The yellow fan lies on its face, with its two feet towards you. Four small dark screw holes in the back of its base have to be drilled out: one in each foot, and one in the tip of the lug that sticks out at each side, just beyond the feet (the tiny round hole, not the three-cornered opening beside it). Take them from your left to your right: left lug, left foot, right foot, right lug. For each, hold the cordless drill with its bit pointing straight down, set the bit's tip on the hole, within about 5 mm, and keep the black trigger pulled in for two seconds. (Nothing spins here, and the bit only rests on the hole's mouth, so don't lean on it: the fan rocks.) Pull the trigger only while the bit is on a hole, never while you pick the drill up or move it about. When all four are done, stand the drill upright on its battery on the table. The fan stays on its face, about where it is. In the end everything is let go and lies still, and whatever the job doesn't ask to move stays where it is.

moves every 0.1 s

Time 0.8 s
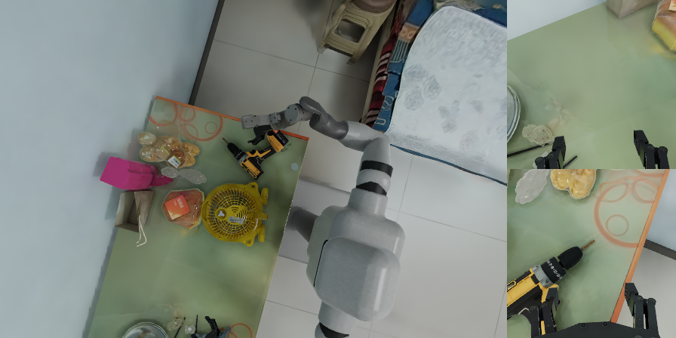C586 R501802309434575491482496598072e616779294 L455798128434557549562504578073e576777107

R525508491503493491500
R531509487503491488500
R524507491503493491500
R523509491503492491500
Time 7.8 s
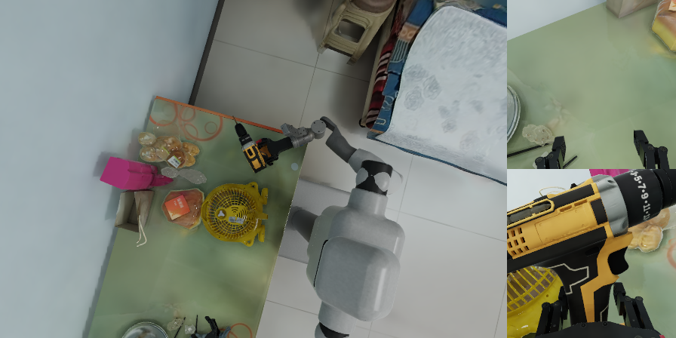C586 R509813287407501464465526590049e626783262 L455798128434557549562504578073e576777107

R494496500491500513490e492504517
R496500499495499509490
R497499500496499508490
R496494502498500506490e496501510
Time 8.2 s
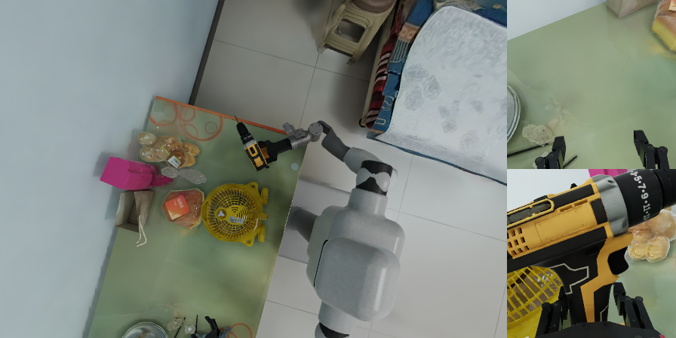C586 R508816287407488464462530588049e623785266 L455798128434557549562504578073e576777107

R496492502500500504490e501499509
R499492500
R499492500
R499491501
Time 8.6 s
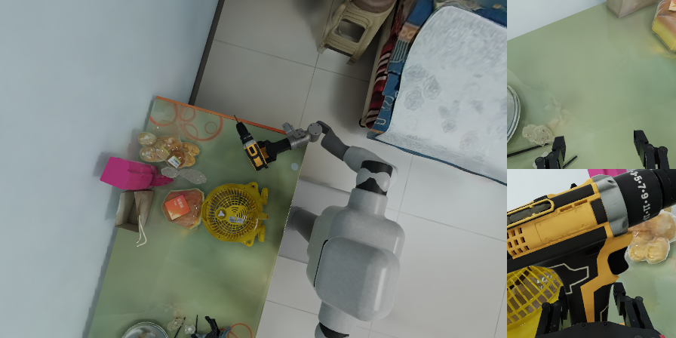C586 R508816286408487464462530587049e623785268 L455798128434557549562504578073e576777107

R499491501
R499494501
R499496501
R499497501
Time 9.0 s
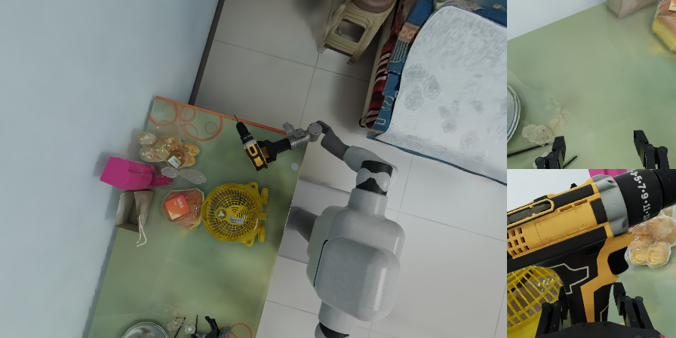C586 R508814287408486464461529587049e623785268 L455798128434557549562504578073e576777107

R499498501
hold
hold
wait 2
R502504502499500501490
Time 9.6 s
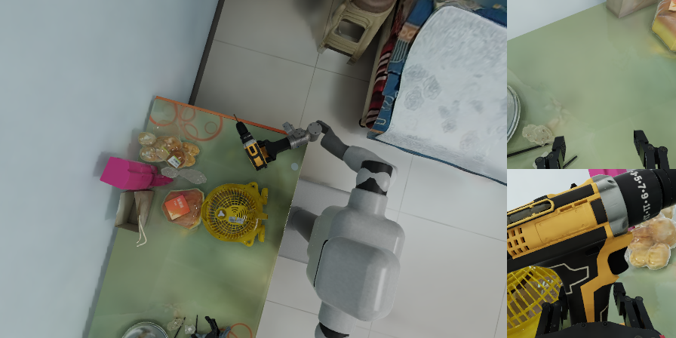C586 R507814287408485464461529587049e623785268 L455798128434557549562504578073e576777107

R504507504498500502490
R502507503
R502506503499500502490e501497515
R502505502e501496519
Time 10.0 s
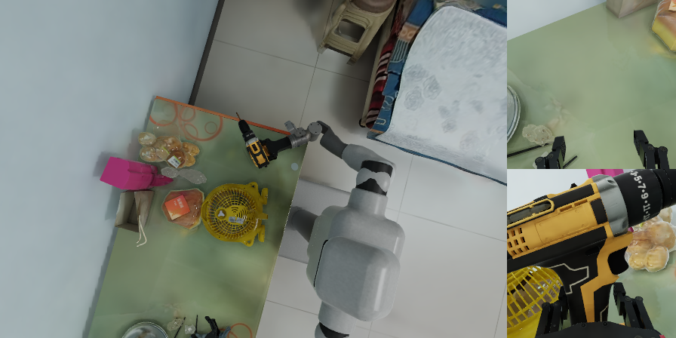C586 R508815288409481465460529587049e621785270 L455798128434557549562504578073e576777107

R502508500499499500490
R501506498
R500506499e502497510
R502506500e505495513
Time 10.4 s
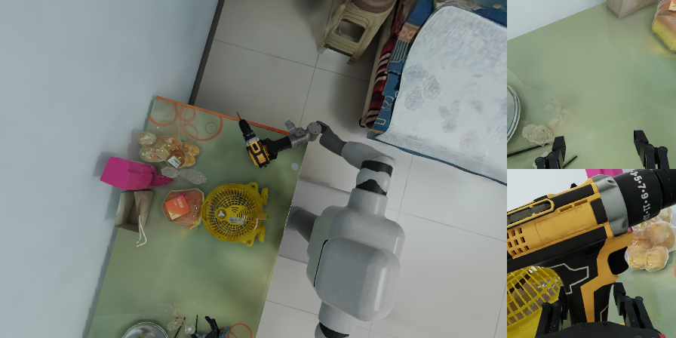C586 R509816289409479464459529587049e621784275 L455798128434557549562504578073e576777107

R506507500
R506507500
R504506499
R503506499e505496505
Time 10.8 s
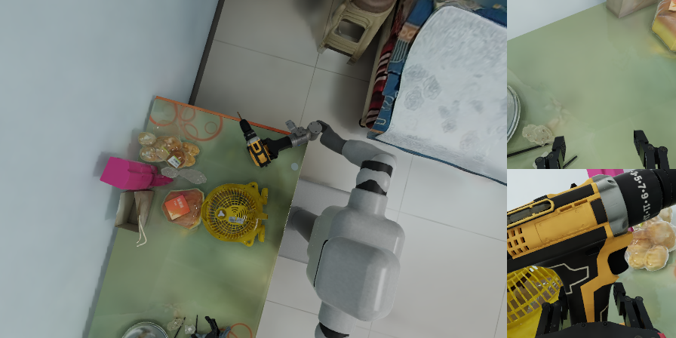C586 R509817289409479464459529587049e622784277 L455798128434557549562504578073e576777107

R503506499e505496505
R503506499
R503506499
R502505499
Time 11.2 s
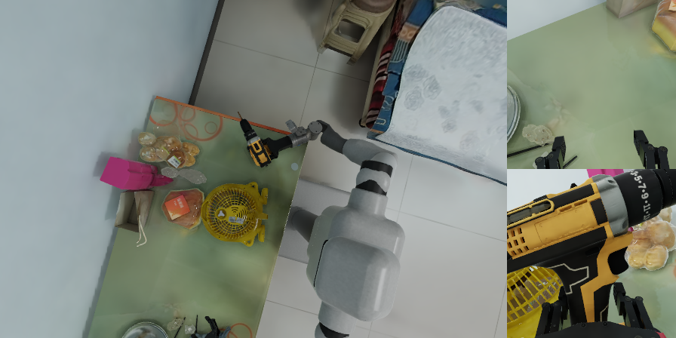C586 R510817289409479464459528587049e622783278 L455798128434557549562504578073e576777107

R502505499
R502505499
R501504499
R501504499
R501504499500500499515
R501504499500500499515
R501503499500500499513
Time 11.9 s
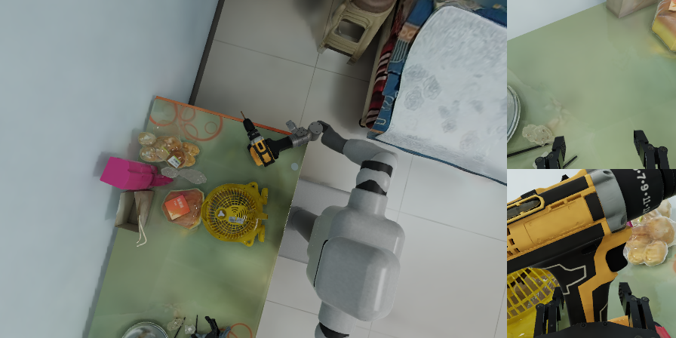C586 R510818289409480464460530587061e623783278 L455798128434557549562504578073e576777107

hold
hold
hold
hold
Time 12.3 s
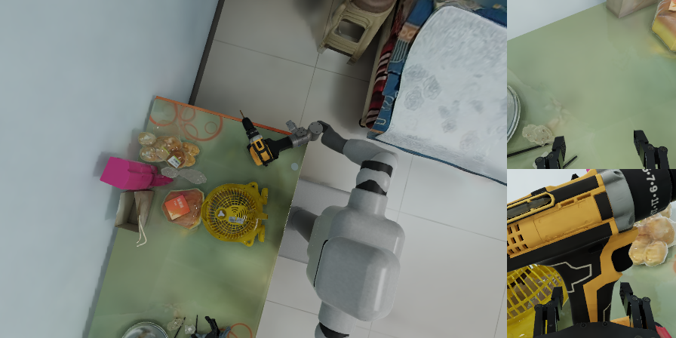C586 R510818289409480464460530587063e623782278 L455798128434557549562504578073e576777107

R500500500503499495500
R500502500505498490500
R502503500506497487500
R503505499506497485500
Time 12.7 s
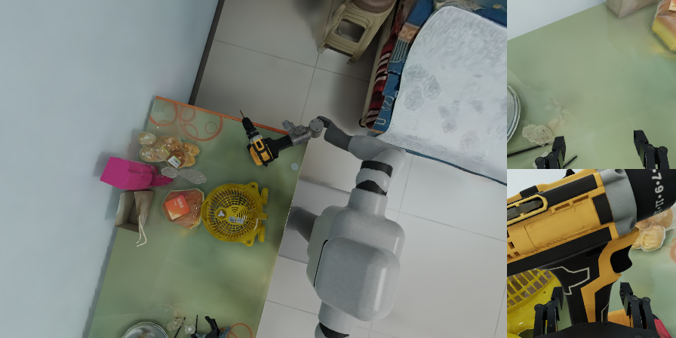C586 R510820289408497461462530588063e628778282 L455798128434557549562504578073e576777107

R503505499507497484500
R503505498507496484500
R503503499507496485500
R502501499507496485500
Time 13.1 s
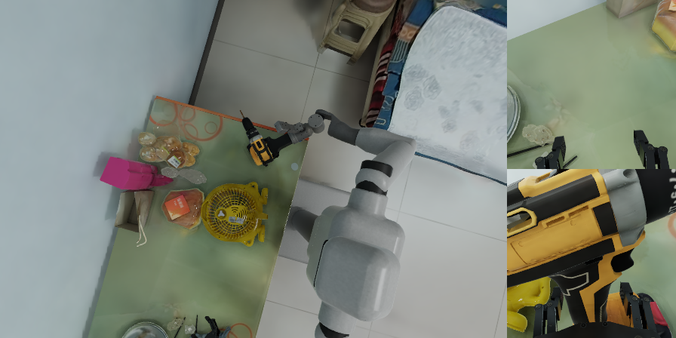C586 R511822289412523458465530589063e634771288 L455798128434557549562504578073e576777107

R501500499507496485500
R501499499507496485500
R501498500506497488500
R501498500506497490500
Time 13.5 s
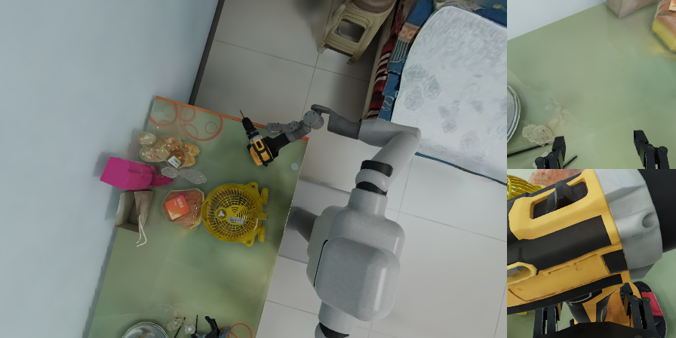C586 R511823289421544457467529590063e635766295 L455798128434557549562504578073e576777107

R500499500503499494460
R499498500501500499460
R500500500500500500460
R501500499500500500460
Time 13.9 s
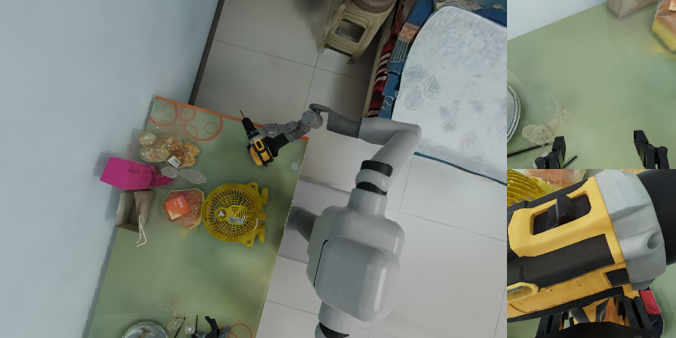C586 R511822289423547457468529590046e635764297 L455798128434557549562504578073e576777107

R500500499500500500460
R500500499500500500460
hold
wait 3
R502487500499500500490 L500500500500500500460
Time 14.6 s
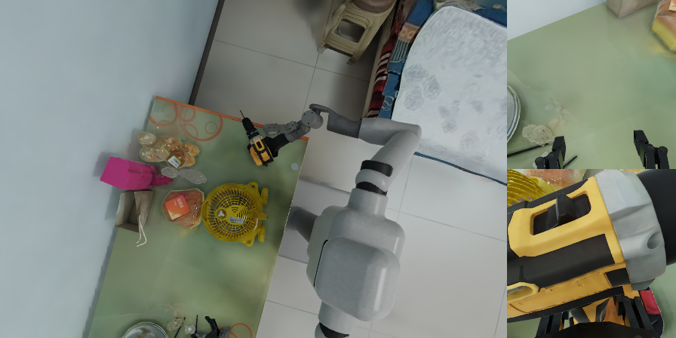C586 R512822289423548458468529590046e636764297 L455798128434557549562504578066e576777107

R505474501498500500490 L500500501500500500460
R504462499494499502490 L504501504501502499460
R502456497490499503490 L507501507502503497460
R502462497491499503490 L507501507502503497471
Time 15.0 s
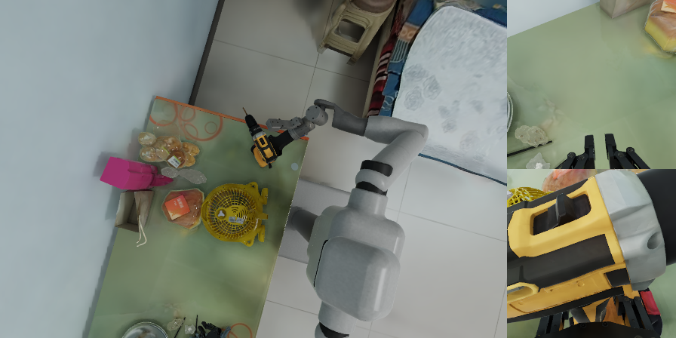C586 R515811288424544453469539587046e639761296 L457798130437558552564501577006e576776106

R500464492489499502490 L509502509503503496488
R499461486485499502490 L512502512504505495500
R498467488489499503490 L509502509503504496500e503489489
R497470486489499502490 L510503509503504496500e503487487
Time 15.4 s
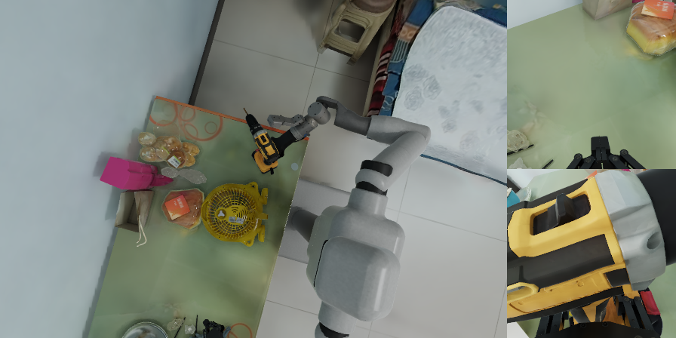C586 R516801283424536446469554579046e640760295 L461799134443558559568494573000e576774104

R497466480485499501490 L514505512504505494500
R496470484488498503490e498509492 L511503510503504496500
R494471483489498503490e495511493 L509502509503504496500
R493468478486498502490 L512502512504505495500e500488489
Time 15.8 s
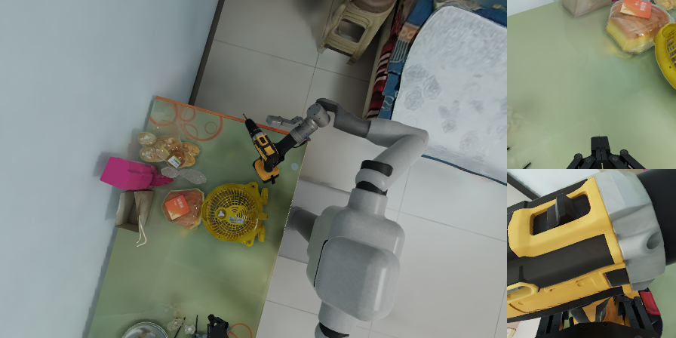C586 R515792276426527439469568567046e640763292 L465799139451558565572485567000e576772101

R494470479488498503490 L509503509503504496500e501487488
R493473479489498502490 L510505507502504496500
R492472475486497501490 L511503510503504496500
R493471475487496502490 L510502509503504496500
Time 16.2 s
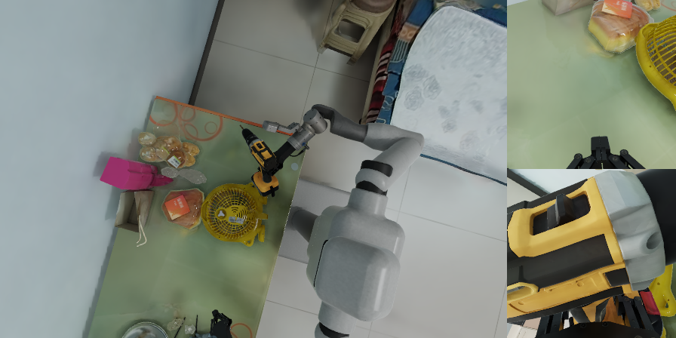C586 R514785267428517433469579553046e638767290 L469800143458557570575479562000e576768098

R493473475489497502490 L510502509503504496500e499487490
R492472471487497501490 L510503510503504496500e499485488
R493471470487496502490 L511505509502504496500
R493473471488496501490 L510503509503504496500
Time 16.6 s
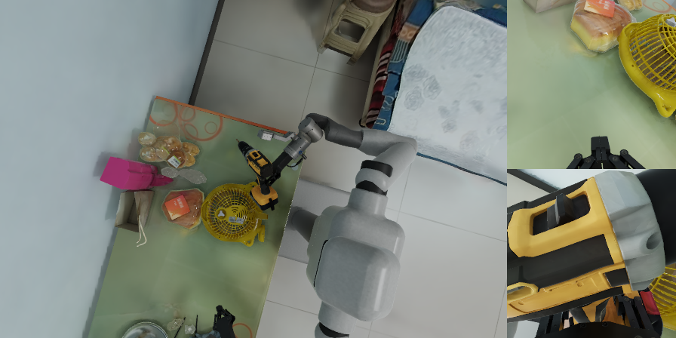C586 R512779257431508429470587540046e635771287 L473801146464556575577473558000e576764095

R492473468488495500490e489507503 L511502510504504496500
R492471466487495501490e488506507 L511502510503504495500e496487490
R493475466489494500490 L510502511503505495500e495484488
R493477465489494499490 L511504509502505496500
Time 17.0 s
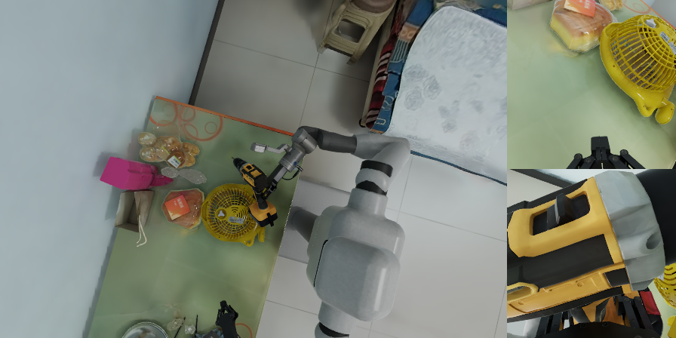C586 R508773243436500423473594522046e630775287 L477801151473554580579465550000e574760092

R493474464489494499490e484508506 L512504510503504496500
R496478478492496501490e490499515 L507502507503503497500
R497483477494495500490 L507502507503503497500e495488492
R495483470492494498490 L508501509503504497500e494485490
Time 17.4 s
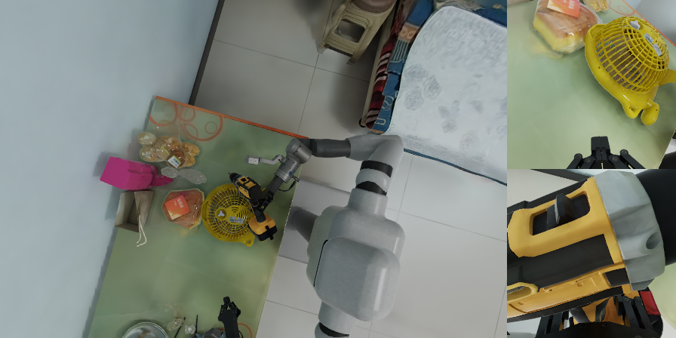C586 R507769233440496420476596513046e626776289 L480801154478551583579460545000e573759090

R494479464491493498490 L512504509502505495500
R496481478493496500490e485503509 L508503506502503497500
R497484478494496499490e484502511 L507502507502503497500
R496486470494494497490 L509501510503504496500e493489493
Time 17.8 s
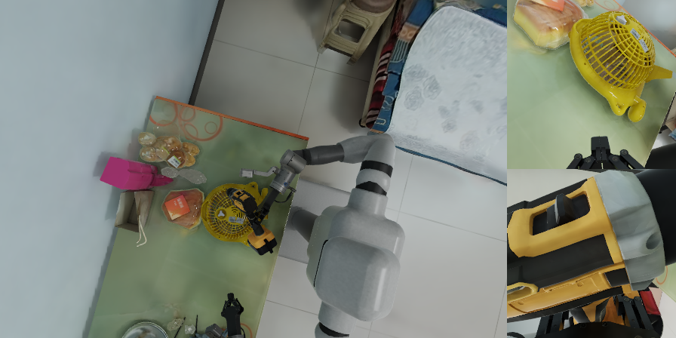C586 R505766222445493417481598504046e620779291 L484802157485549586579454540000e571756089

R497484463493492496490 L511501512504504495500e491487492
R497483478494495499490 L509504506502503497500
R497486478495495498490 L509503507502503497500
R497490470495494495490 L511502510503505495500
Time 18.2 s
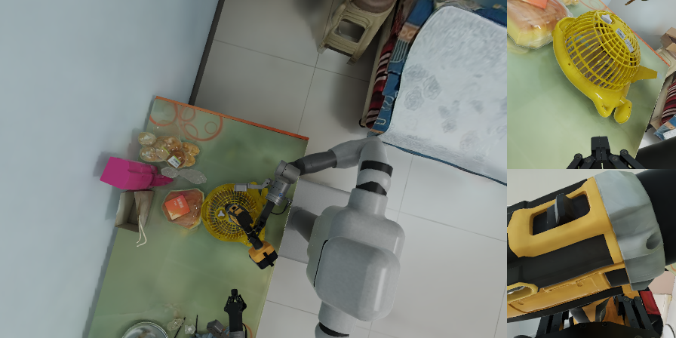C586 R504766209452493413491600497046e611784288 L488802162493545589579448533000e568752086

R499488463494492494490 L512502513504506495500e487489494
R499487477495495497490e481505499 L507501508503503497500e490488494
R499491478496495497490 L510503508502503496500
R501496471496493493490 L514503512504505494500
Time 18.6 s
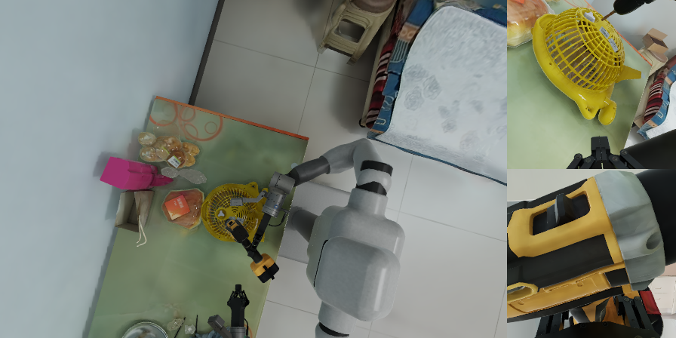C586 R503767197459494409502600493046e604786287 L492803166502541591577441525000e564749085

R503496467496492492490 L514502514505506495500
R505498469497492492490 L514502515505507495500e481491496
R507504470498492491490 L517502518506508493500e478490497
R507505474497493492490 L516504515504507493500
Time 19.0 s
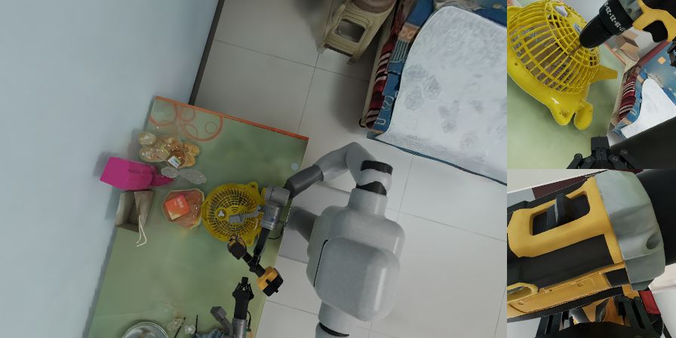C586 R506772184468500405518598494046e597788284 L499804173514533593573433512000e557748084

R509508480497494493490 L515503514505506494500
R511512485498495494490 L513501514505506495500
R511512488498495494490 L511501513504505496500e486501502
R509506490498496495490 L509501510503504496500e487498501
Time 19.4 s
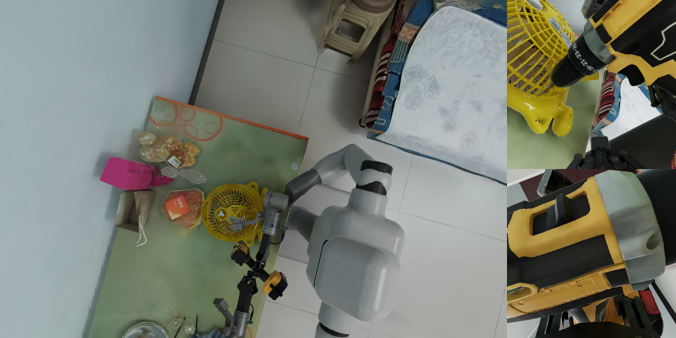C586 R510781179475503403529596496046e597789282 L504804178523525594569427502000e552749085

R507503494498498498490e504502492 L506502505502503497500
R504501497497499500490e506502491 L503500503
R503500498497500500490 L501500503
R501498499497500500490 L501501502e493494499
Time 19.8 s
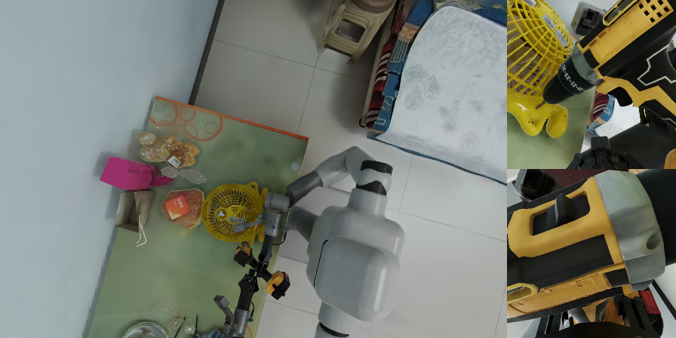C586 R513786177477505403531595497046e598789280 L505804180525523594567426500000e551750085

R501494500496500501490 L502501502501501499500e491492498
R501494499496500501490 L502501501
R501494499497500501490
R501494499497500501490 L501499501
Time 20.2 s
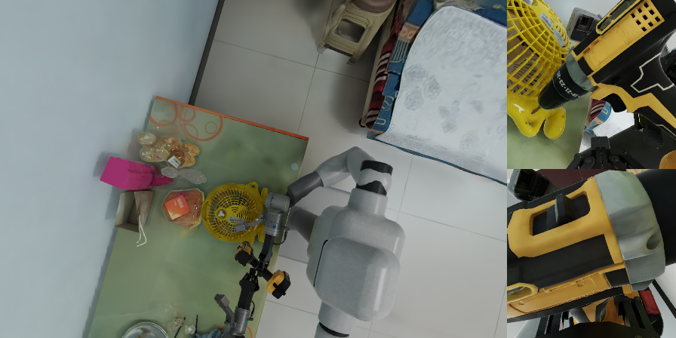C586 R513788177477505403532595497046e599789280 L506805180527522594567425499000e549748085

R501493499496499501490
R501493499497499501490 L501500501
R499490499497500501490 Le494496500
R499488500497500501490 Le494496499
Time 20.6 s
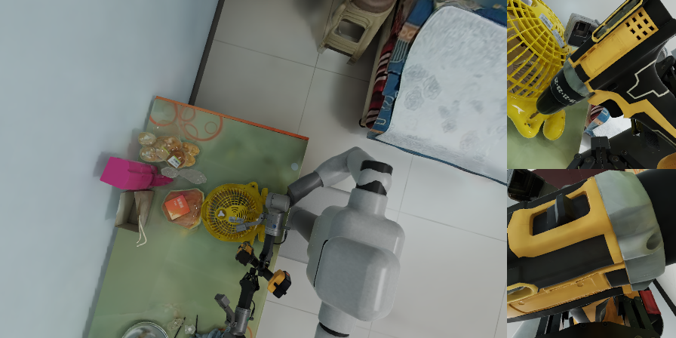C586 R514789177478505403532595497046e600789280 L506805181526522594567425499000e548747085

R499488500497500501490
R499488499497500502490
R499489500497500502490
R499491500
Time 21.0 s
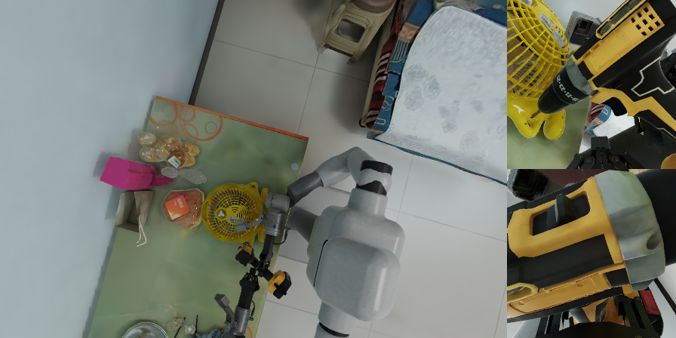C586 R514788177478503403531595496046e600789280 L506805181526522594567426499000e548747085

R499494500
R499496500
R499497500
hold
